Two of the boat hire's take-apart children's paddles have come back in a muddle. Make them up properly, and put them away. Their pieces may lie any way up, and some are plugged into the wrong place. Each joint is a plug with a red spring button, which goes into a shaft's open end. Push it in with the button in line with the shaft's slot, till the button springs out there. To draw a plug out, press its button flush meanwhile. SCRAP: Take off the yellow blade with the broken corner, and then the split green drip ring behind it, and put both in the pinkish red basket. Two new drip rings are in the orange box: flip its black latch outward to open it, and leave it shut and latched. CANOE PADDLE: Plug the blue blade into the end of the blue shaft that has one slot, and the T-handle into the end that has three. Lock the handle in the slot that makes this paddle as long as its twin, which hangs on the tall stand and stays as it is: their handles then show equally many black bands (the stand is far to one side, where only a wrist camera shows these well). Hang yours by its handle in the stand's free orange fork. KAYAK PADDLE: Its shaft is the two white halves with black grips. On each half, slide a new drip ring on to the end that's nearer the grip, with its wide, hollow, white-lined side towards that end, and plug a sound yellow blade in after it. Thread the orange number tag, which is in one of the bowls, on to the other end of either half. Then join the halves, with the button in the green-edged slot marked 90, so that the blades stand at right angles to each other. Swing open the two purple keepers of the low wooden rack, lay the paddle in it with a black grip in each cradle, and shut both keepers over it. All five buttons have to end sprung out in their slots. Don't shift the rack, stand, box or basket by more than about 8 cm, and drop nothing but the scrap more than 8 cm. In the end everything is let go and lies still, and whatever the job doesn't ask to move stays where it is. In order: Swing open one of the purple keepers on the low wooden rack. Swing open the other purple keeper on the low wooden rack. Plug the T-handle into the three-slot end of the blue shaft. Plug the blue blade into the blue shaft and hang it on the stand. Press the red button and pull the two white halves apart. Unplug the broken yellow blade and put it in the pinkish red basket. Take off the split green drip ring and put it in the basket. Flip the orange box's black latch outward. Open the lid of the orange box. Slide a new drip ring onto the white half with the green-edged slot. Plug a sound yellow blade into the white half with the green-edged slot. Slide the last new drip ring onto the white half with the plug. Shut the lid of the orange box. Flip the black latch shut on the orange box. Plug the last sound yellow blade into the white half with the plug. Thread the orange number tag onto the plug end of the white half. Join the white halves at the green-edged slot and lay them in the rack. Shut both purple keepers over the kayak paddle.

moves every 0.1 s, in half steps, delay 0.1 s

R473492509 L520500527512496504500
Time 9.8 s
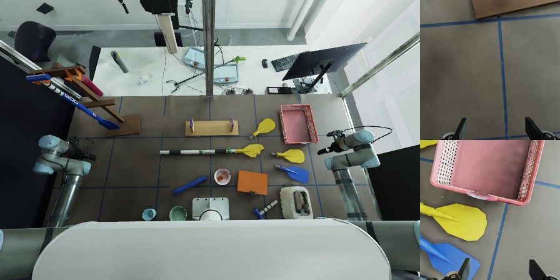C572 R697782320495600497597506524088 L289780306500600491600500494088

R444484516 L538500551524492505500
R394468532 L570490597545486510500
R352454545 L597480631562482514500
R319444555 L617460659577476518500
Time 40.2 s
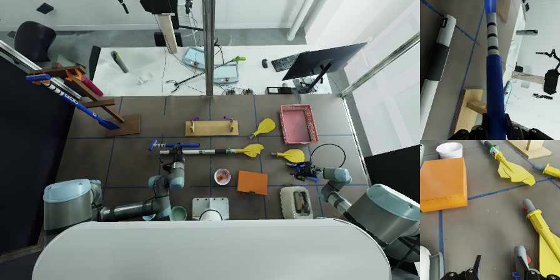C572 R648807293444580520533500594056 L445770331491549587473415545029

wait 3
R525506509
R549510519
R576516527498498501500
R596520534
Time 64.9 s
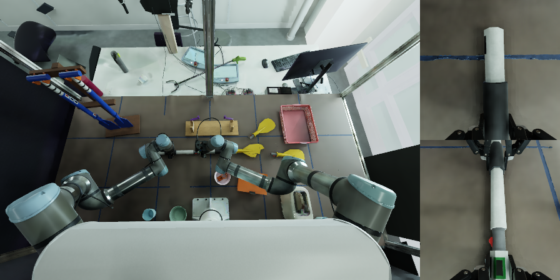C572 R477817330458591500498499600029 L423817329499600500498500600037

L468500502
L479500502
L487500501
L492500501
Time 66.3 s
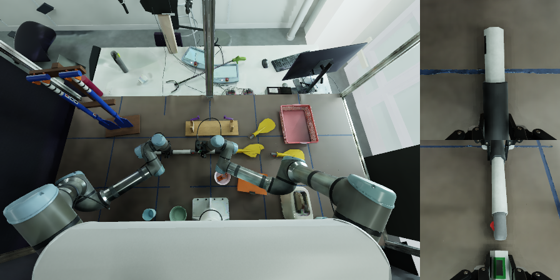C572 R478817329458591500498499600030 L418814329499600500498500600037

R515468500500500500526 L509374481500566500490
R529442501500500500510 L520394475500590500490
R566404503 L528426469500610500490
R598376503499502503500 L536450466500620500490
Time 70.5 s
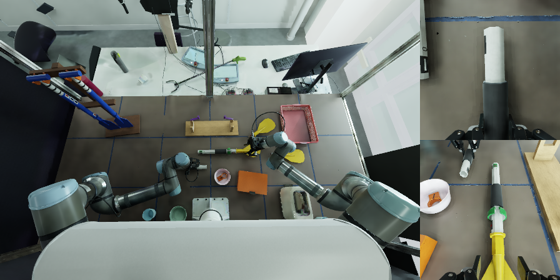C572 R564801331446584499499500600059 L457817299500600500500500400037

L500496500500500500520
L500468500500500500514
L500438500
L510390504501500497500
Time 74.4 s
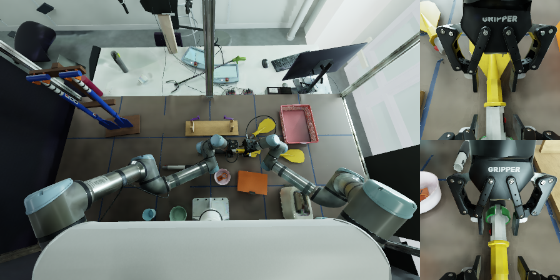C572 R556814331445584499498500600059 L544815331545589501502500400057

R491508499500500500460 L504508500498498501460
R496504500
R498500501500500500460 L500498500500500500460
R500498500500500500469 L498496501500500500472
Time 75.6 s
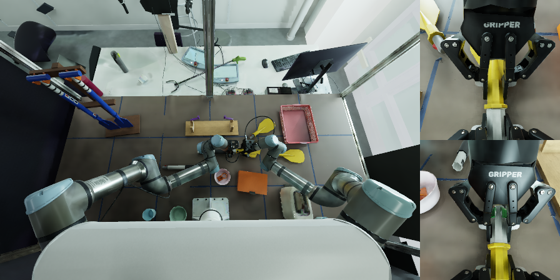C572 R555815331445583499498500600026 L545816331545589501503500400029

R545498503
R564496504
R580498504
R578496505 L497504503
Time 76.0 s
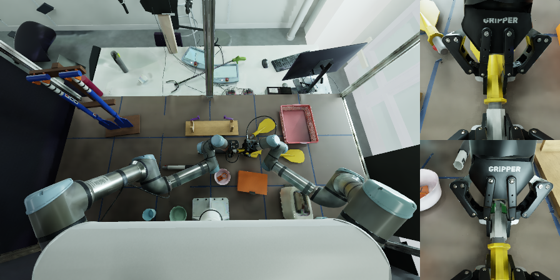C572 R558815331445583499498500600027 L545815331545589501503500400029

R572496503 L497504503
R557496502 L497504503
R546498503 L499502503
R531498502
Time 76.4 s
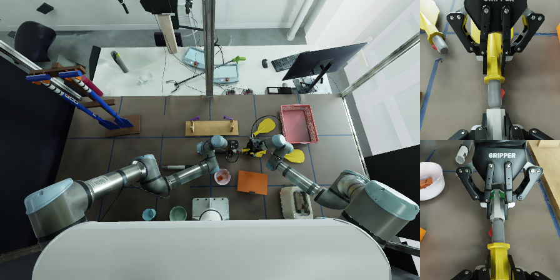C572 R567815331445583499498500600027 L545816331545589501503499400029

R520498502
R512500502
R507500501
R505500502
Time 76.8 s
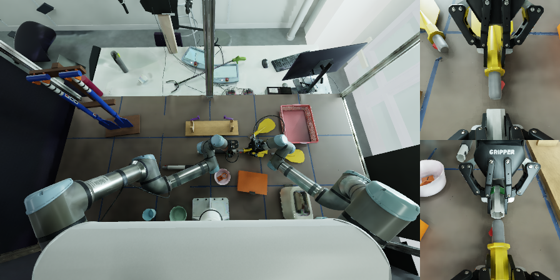C572 R569814331445583499498500600027 L545816331545589501503499400029

R504500500
hold
hold
hold
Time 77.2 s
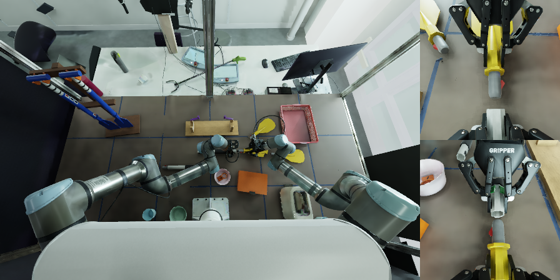C572 R570815331445584499498500600027 L545816331545589501503499400029

hold
hold
R515476505 L500500500500500500530
R533452506 L497500499500500500530
R564410513 L497498499500500500530
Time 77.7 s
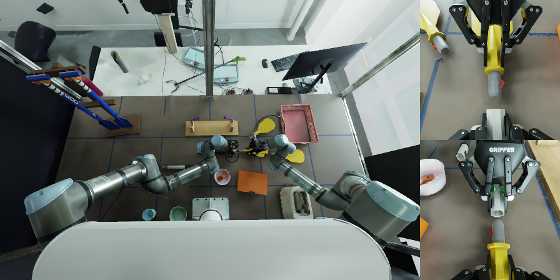C572 R571813332445583499498500600027 L545815331545589501503500400029

R589376517 L497498499500500500530
R615354528500506500490 L482474499500500500522
R633340539500510500490 L468450500500500500506
R652354559501528502490 L426420500
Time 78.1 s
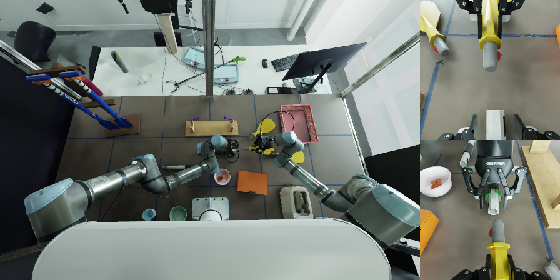C572 R582799334445584500499500600027 L544813331545589501503500400059

R664370578501544502490 L391400497
R675402601501566502490 L362418496499500498506
R681430620501582502490 L344444495501500497506
R683458635501596502490 L359470493501500497508
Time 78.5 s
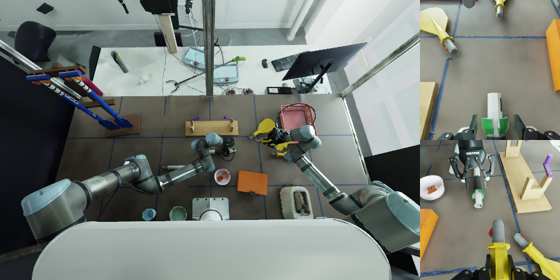C572 R599785343445583509515500599027 L534804331545589501503500400059

R687480646501606502490 L377488494501500497508
R688492652501610502490 L414498496
R688498654501614502490 L445502499
R688502654501616502490 L470502500
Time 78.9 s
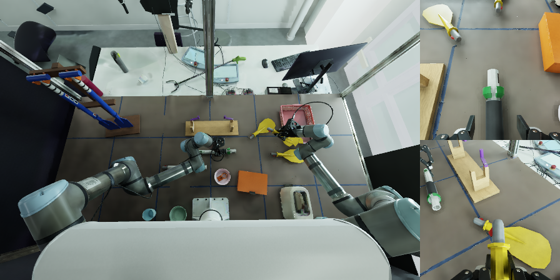C572 R621782360453583530554500584027 L520801331547589502503500400067

R689504656501616502490 L485502500
R687506655501616502490 L491502499
R687508655501614502490 L493504499
R679530643501602502490 L496504500
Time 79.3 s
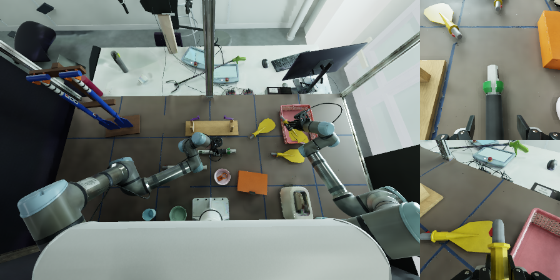C572 R646782381475583550590500544026 L517801331547588502503500400067

R674550630501592502490
R655584605500568500490
R638612584500548500490
R616628563502530499490
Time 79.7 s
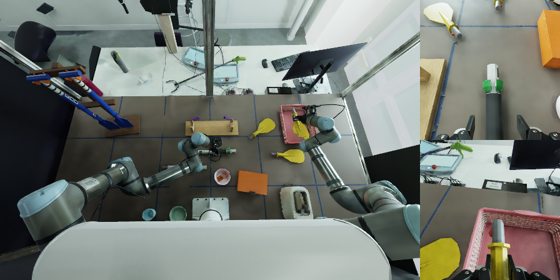C572 R667790395494583556600500510026 L517801330547588502503500400067

R599636546502516499490
R574620532500508500490
R557602522
R536568513
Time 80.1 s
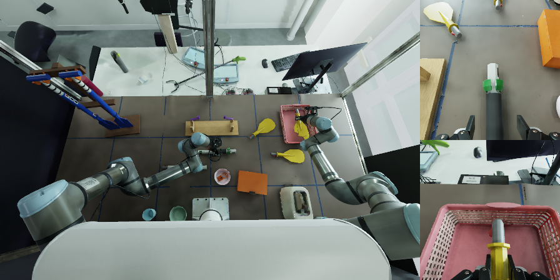C572 R677803401498583556600500503026 L517801331547588502503500400067

R521542509
R509522505
R502512504
R499506503
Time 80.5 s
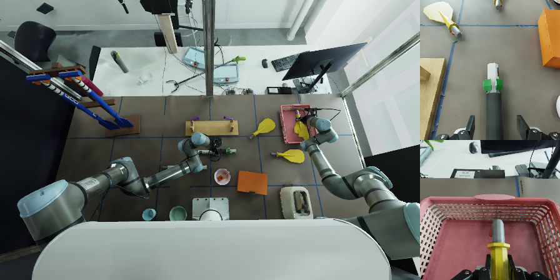C572 R681810402498583556600500503026 L517801331547588502503500400067

R496504502
R496502502
hold
hold
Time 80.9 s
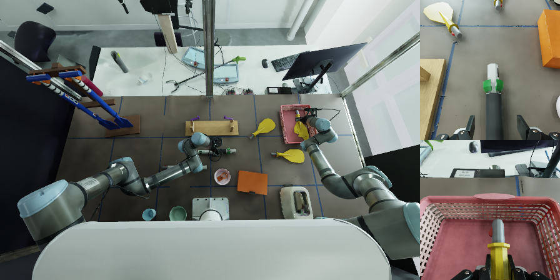C572 R681810402498583556600500503027 L517801331547588502503500400067

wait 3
L511522500
L523544499
L535566501
L542580498
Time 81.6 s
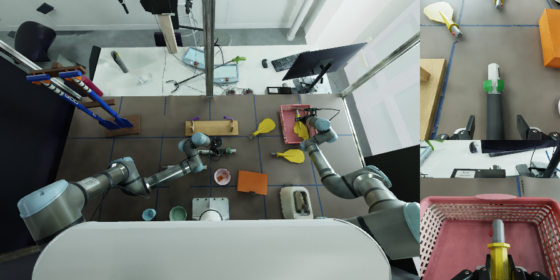C572 R681810402498583556600500503027 L518804331547588502503500400067

L540578499497500499500
L538572497
L529556497
L523544497
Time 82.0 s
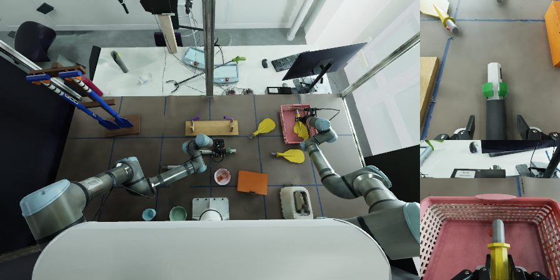C572 R681810402498583556600500503027 L523813331547588501503500400067

L516530496500502500460
L512520497500502500460
L507512497500502500460
L503506497
